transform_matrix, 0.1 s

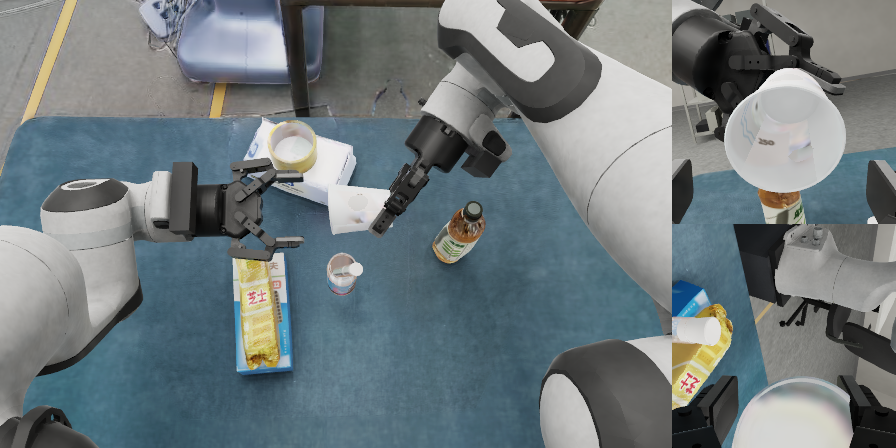R 468 -85 300, -67 59 -44, -48 10 87, 50. L 493 29 301, -1 -100 0, -98 1 -17, 85. Camera 224 -14 883, 39 -1 -92, -4 -100 0
right matrix: -0.559 -0.482 -0.674 0.468 -0.801 0.105 0.590 -0.085 -0.214 0.870 -0.445 0.300; gripper: 0.050
left matrix: -0.174 -0.985 -0.011 0.493 0.005 0.010 -1.000 0.029 0.985 -0.174 0.003 0.301; gripper: 0.085

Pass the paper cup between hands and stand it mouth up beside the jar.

right matrix: -0.566 -0.490 -0.663 0.470 -0.767 0.018 0.641 -0.084 -0.302 0.871 -0.386 0.316
left matrix: -0.173 -0.985 -0.011 0.493 0.005 0.010 -1.000 0.029 0.985 -0.173 0.003 0.300
